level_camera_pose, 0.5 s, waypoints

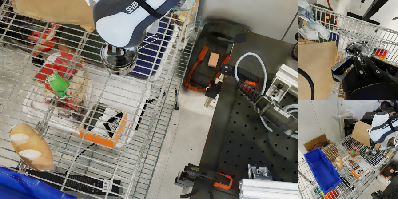R -76 772 507, 2 100 -1, -3 -1 -100, 18. Camera 842, 0 90 43, 100 0 0
R481693377502600499497499400018

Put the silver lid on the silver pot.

R480698378500600500498500400000
